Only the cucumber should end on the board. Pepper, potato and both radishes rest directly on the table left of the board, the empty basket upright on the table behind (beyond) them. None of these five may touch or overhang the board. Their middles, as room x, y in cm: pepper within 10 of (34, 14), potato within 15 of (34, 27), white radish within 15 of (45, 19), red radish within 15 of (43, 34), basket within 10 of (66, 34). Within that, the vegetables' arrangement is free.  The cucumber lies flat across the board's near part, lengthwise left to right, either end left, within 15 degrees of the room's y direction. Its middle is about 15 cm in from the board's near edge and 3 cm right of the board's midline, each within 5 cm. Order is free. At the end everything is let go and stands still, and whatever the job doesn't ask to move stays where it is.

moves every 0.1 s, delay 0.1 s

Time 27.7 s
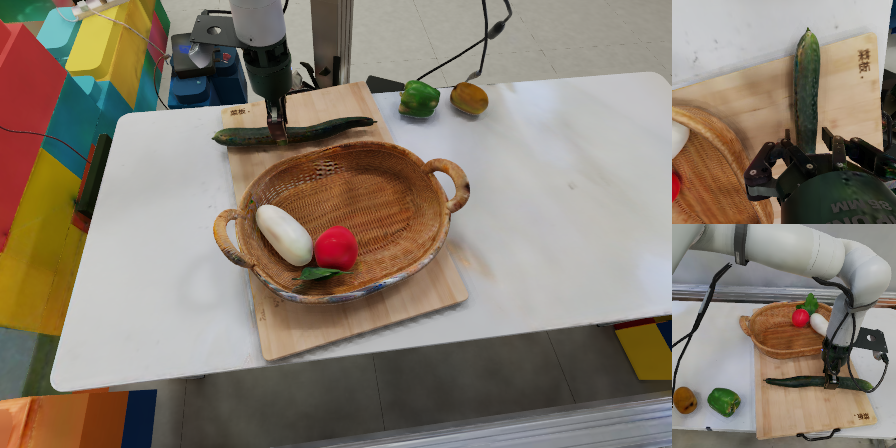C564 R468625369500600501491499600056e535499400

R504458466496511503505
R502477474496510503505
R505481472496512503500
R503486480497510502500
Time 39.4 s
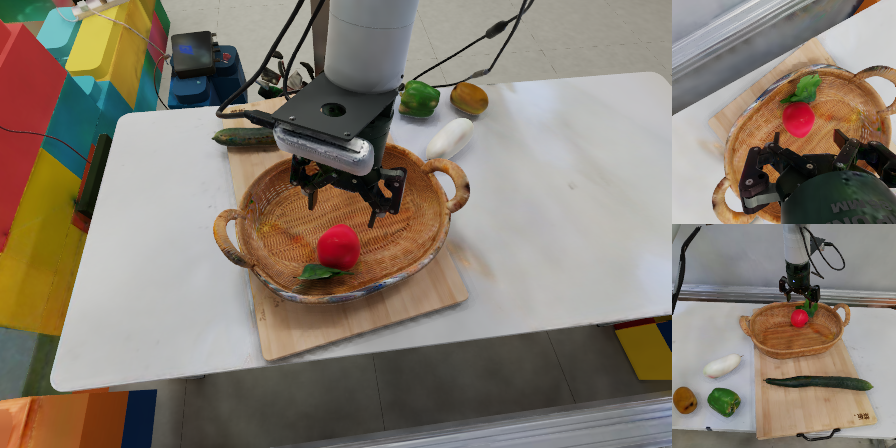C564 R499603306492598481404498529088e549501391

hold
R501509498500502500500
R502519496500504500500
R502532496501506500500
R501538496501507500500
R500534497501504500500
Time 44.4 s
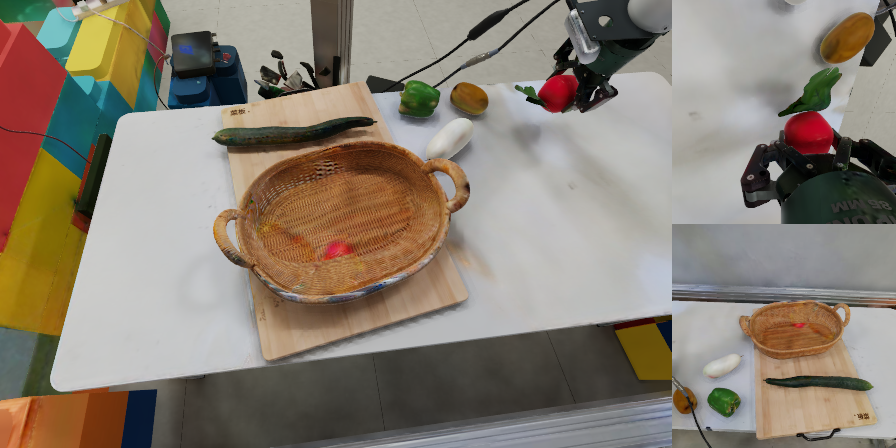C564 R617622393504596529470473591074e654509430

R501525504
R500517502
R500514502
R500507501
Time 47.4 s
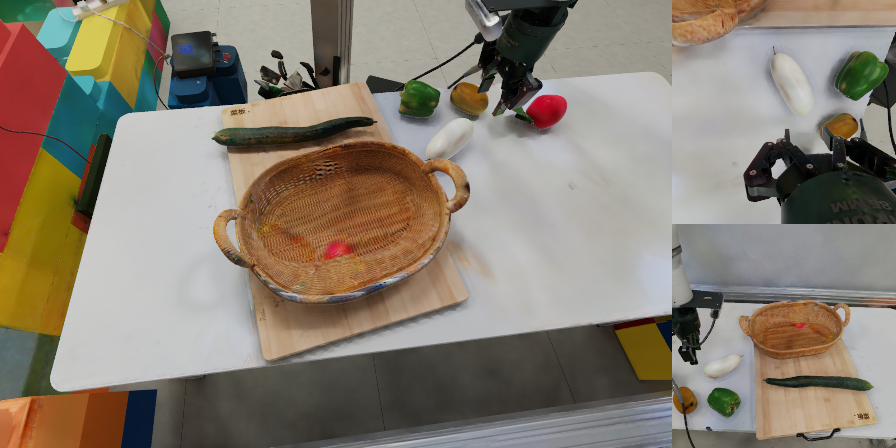C564 R570611376506600507467496594057e618486420

R436497484488500497500
R435497484488500496500
R435497484488500496500
R434497483487501497500
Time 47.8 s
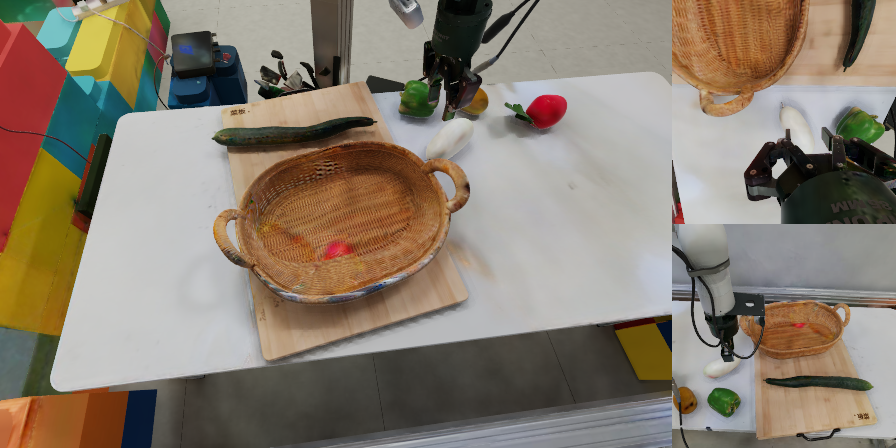C564 R543609369510599489465513593055e591477421

R434497484488501497500
R434497484488500497500
R434498484489500497500
R434498484490500497500
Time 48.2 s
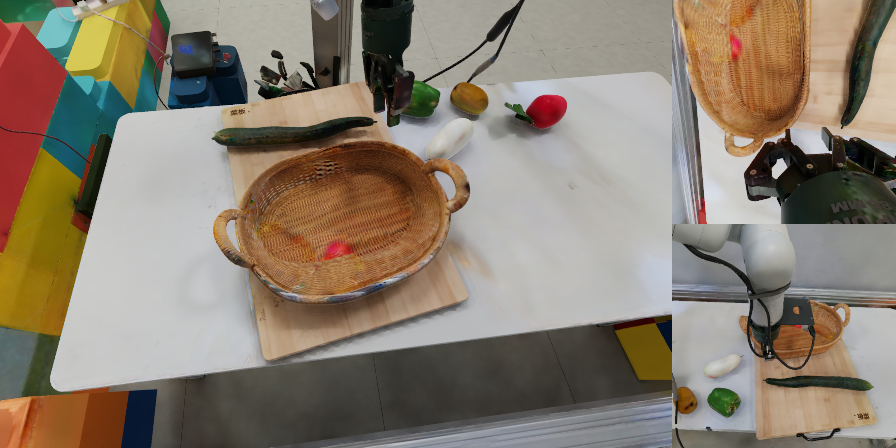C564 R517607361513595473464530588055e561475425

R437499485492500498500
R442500487494500498500
R458500491496500498500
R470501495
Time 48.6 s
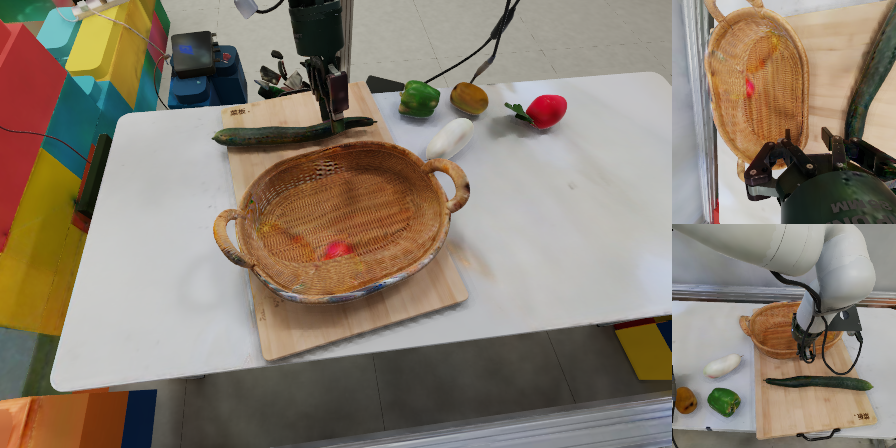C564 R493606354516591463464541584055e538480428

R487502499
R495502500
hold
hold
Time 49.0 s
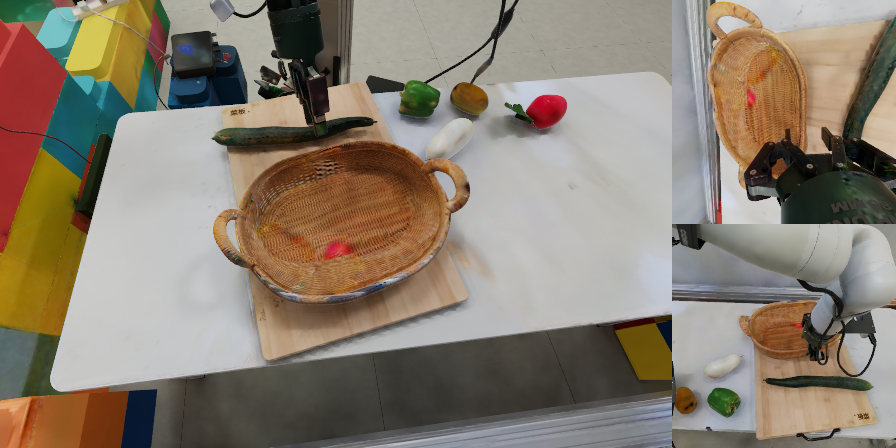C564 R488606353517591462465542584055e532483428

hold
R501510496
R502520492499500501500
R505526490
R506526491
R505524491
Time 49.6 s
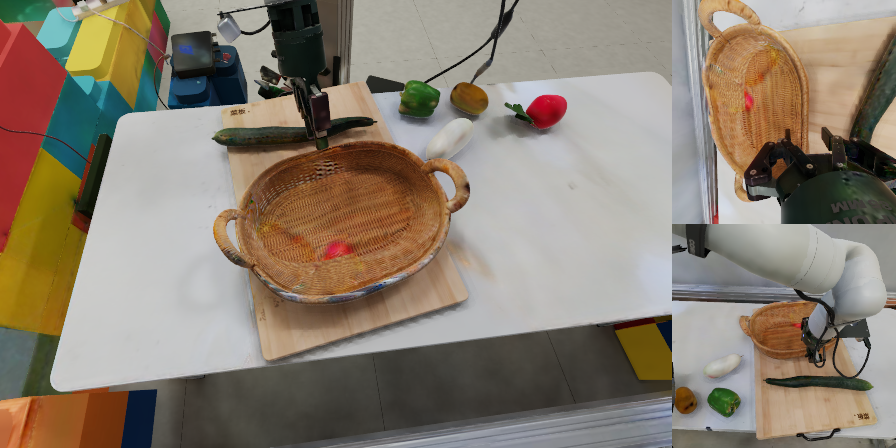C564 R489613350515591461464542583055e530485425

R505522492e499509483
R505519493e500508483
R503519495
R502512498501500500460
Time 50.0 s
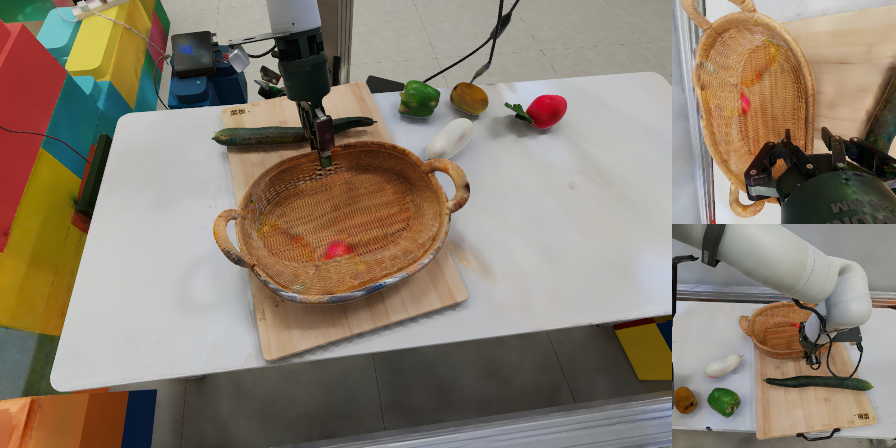C564 R490621346516591460465543583055e529488420

R502504499501500500460
R501500500500500500460
R501500500500500500476
R500500500500500500484
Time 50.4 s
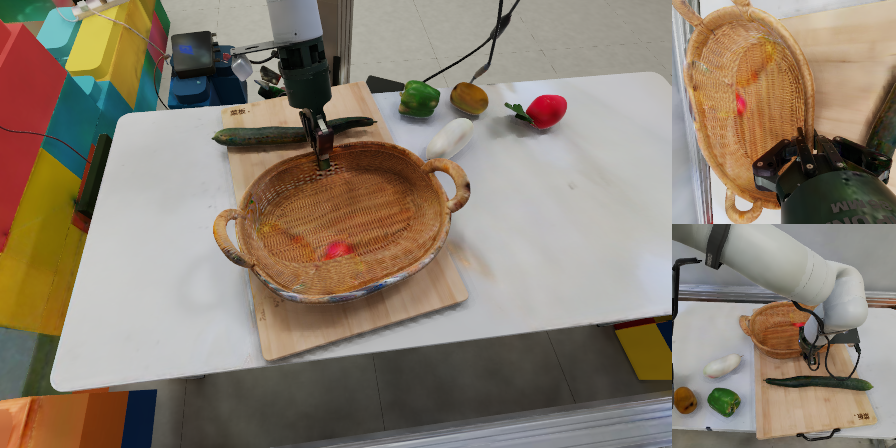C564 R491623346516591461465542584016e529489419

R500500500500500500484
R500500500500500500484
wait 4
R502488500
R504477500
R521467499
R538463499499501501490
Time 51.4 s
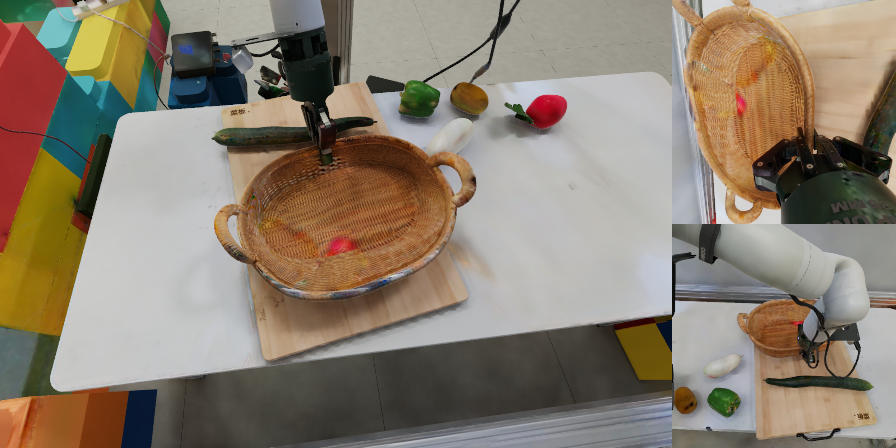C564 R493619347516591462465541584016e533486420

R557471500499502500490
R563479500499503501490
R568488502499503501490
R568492502499503501490
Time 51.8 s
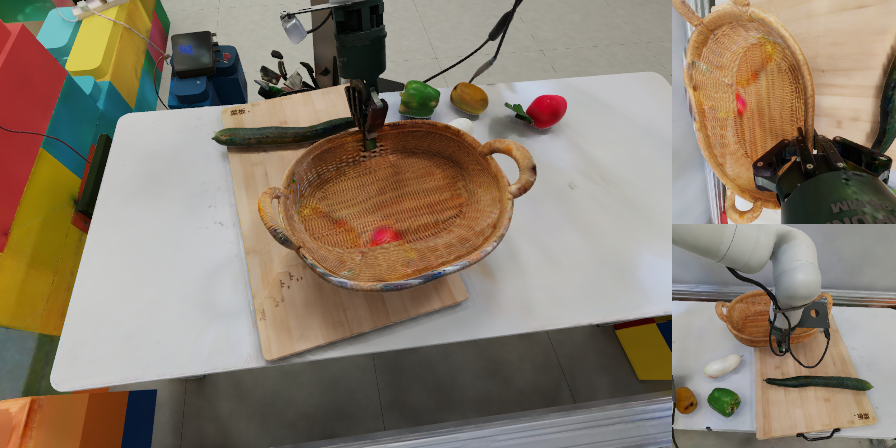C564 R515610348515591461469542585016e553477424

R568496503500504501490
R567498502500505501490
R567500502500505501490
R567501503500504502490
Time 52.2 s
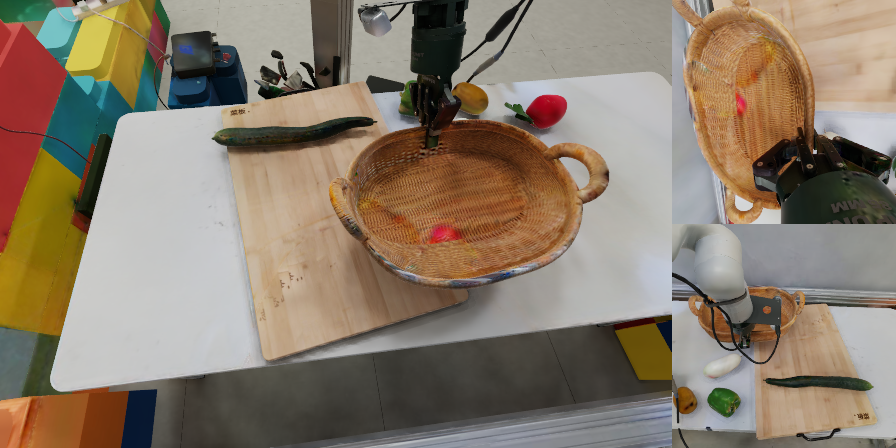C564 R543610349512591460476542588016e579473428

R566501504499504502490
R566502504499504502490
R565504503500504502490
R565506503500504502490
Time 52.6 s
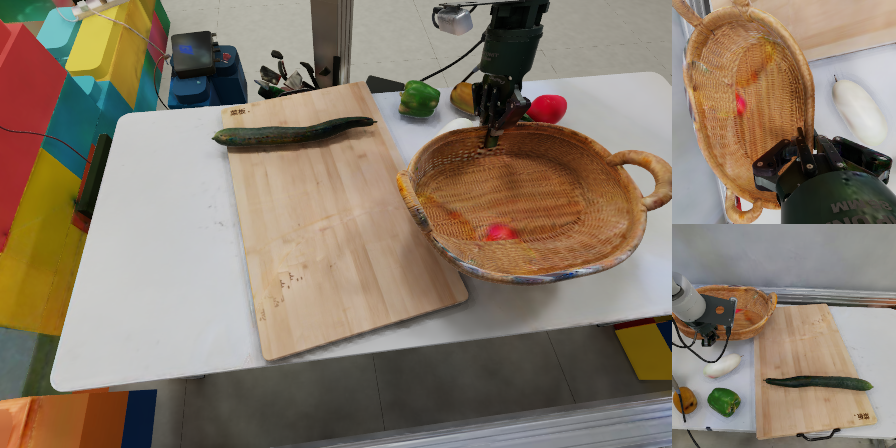C564 R570612351509591459483542589016e607476435

R563510503500503502490
R562513503499503502490
R553519503
R545523502
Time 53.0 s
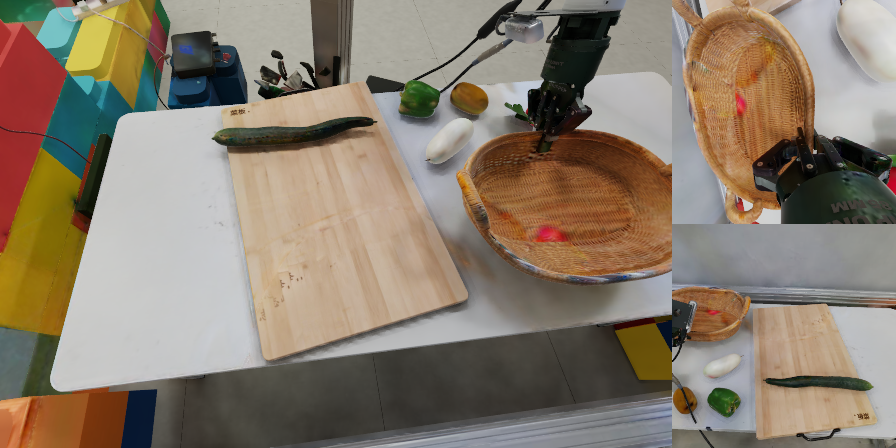C564 R597617353507591459488542590016e634486443

R526522501
R512520500
R502515500
R501513501
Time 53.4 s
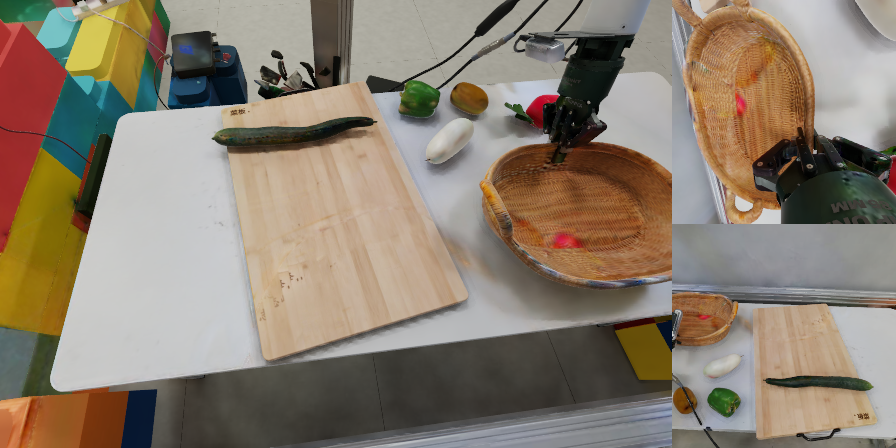C564 R607625353506591458487542590016e645494445

R499507500
R499503500
hold
hold
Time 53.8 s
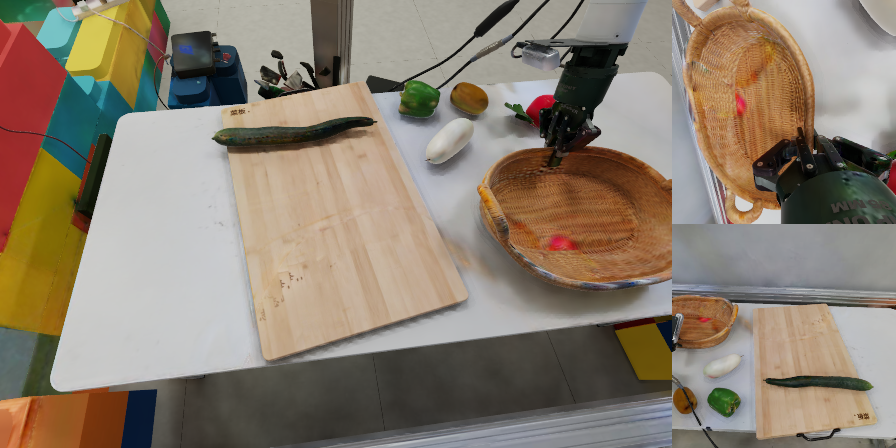C564 R607628354506591458487542590016e646495443

hold
R499499499500501500532
R499499499500501500532
R500499500500500500526
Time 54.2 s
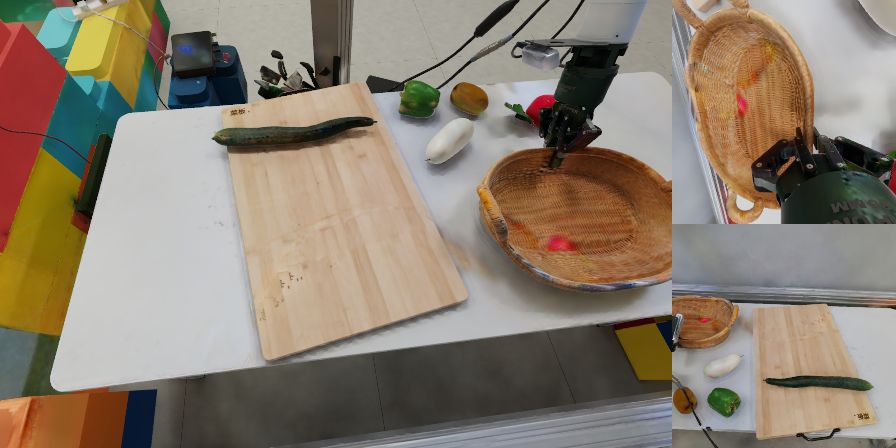C564 R607628353506591458488542590031e646495443

R500500500500500500507
hold
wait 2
R500491503
R499482506
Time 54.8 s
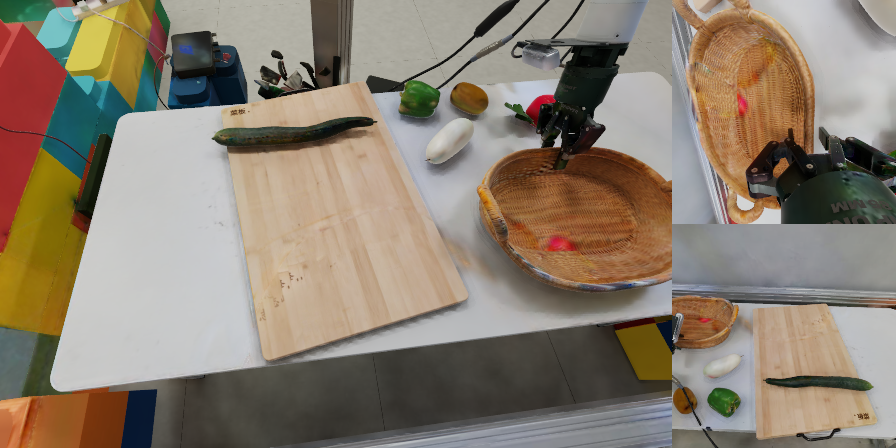C564 R607628354506591459488542590047e646495444

R500464508
R500453510
R500449508
R499451508
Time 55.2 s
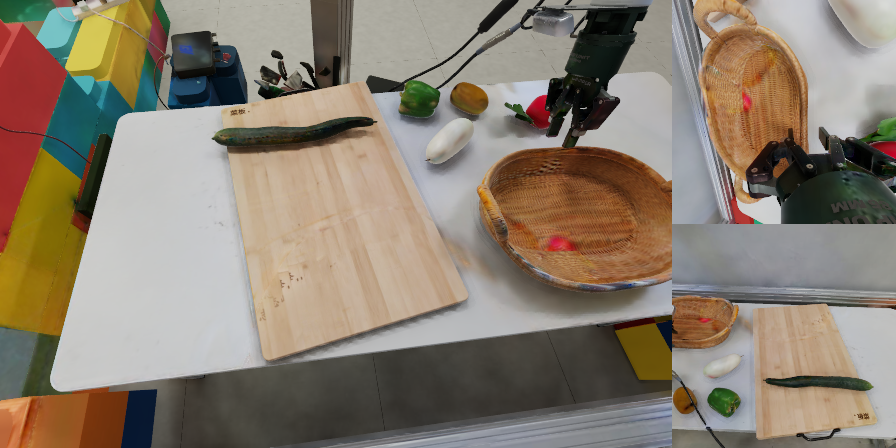C564 R606615359505591460488541591047e645492455

R500464506
R500475503
R500488501
R501495499
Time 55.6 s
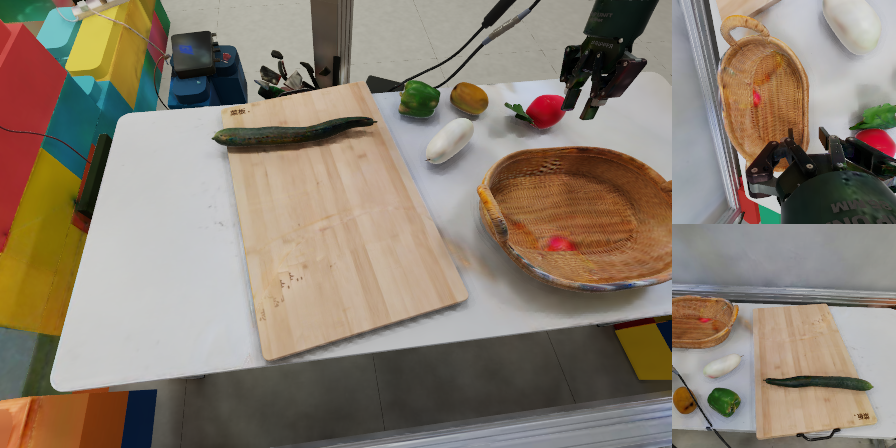C564 R606602361505591458488542590047e644491464

hold
hold
hold
hold
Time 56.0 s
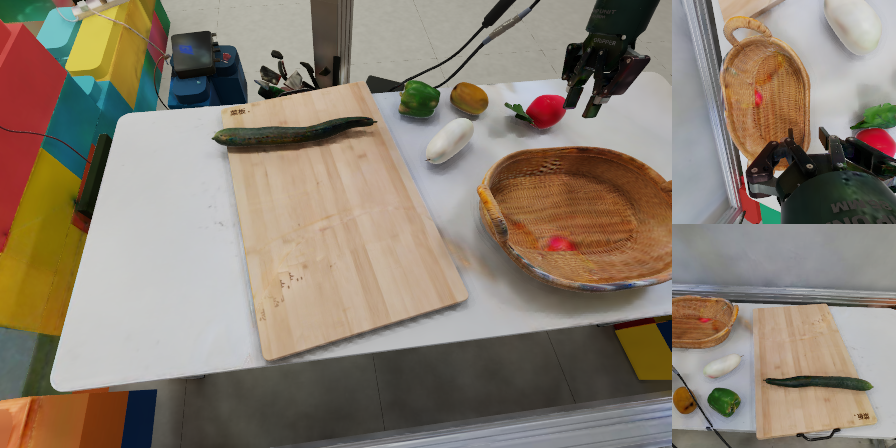C564 R606602361506591458488542590047e644491465

hold
hold
hold
hold
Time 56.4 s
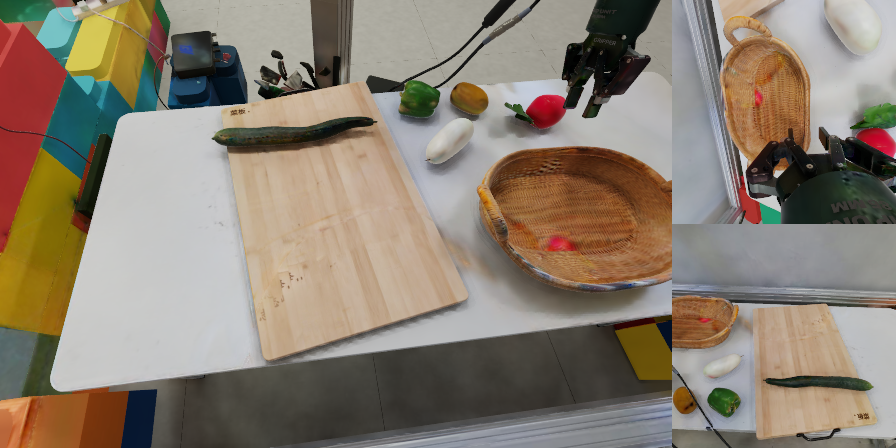C564 R606602361506591458488542590047e644491465

hold
hold
hold
hold
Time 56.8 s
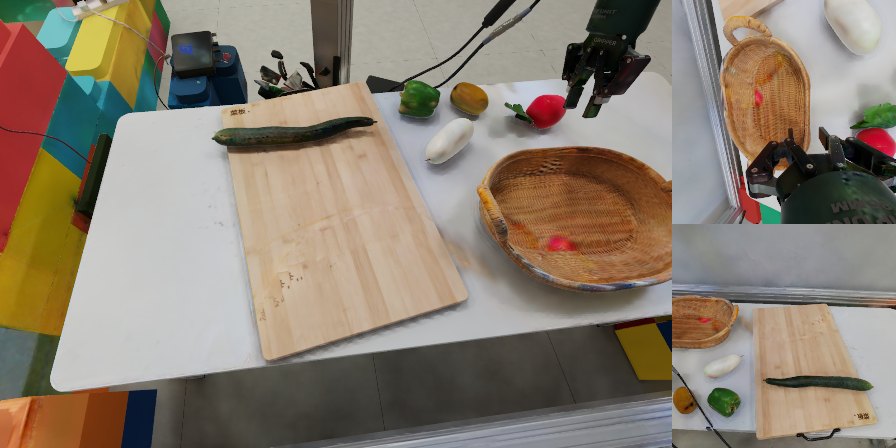C564 R606602361506591458488542590047e644491465

done
